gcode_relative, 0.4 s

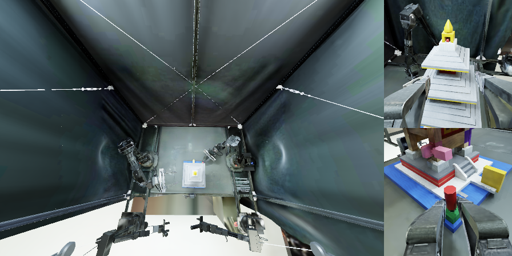R -11 -119 50, -69 70 -18, 72 70 -2, 13. L -166 119 382, 18 -98 -4, -98 -18 4, 60. Camera -180 15 1234, 43 -1 -90, 1 -100 1

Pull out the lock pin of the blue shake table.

T1 G91 G1 X-0.2 Y-0.7 Z-0.6 A-0.2 B0.0 C-0.4 S31.3
